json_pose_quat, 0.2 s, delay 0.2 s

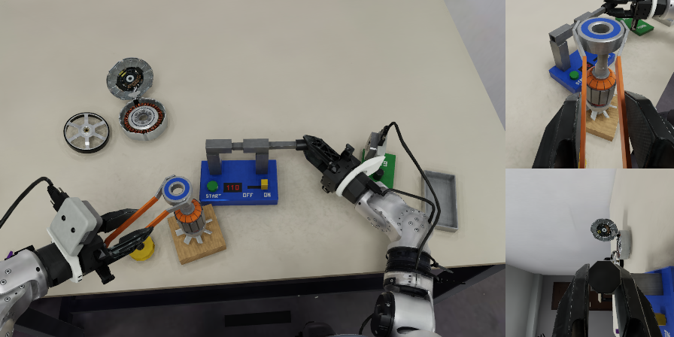R 409 -157 103, 89 46 0, 0 0 -100, 19. L 303 130 169, 41 -83 -37, -90 -44 1, 30. Camera 60 31 687, 48 -12 -87, -25 -97 0
{"right": {"position": [0.409, -0.157, 0.103], "rotation": [0.605, -0.605, 0.366, -0.366], "gripper": 0.019}, "left": {"position": [0.303, 0.130, 0.169], "rotation": [0.298, 0.706, -0.435, 0.473], "gripper": 0.030}}

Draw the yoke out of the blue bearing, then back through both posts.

{"right": {"position": [0.409, -0.156, 0.103], "gripper": 0.015}, "left": {"position": [0.302, 0.127, 0.172], "rotation": [0.305, 0.700, -0.435, 0.478], "gripper": 0.000}}
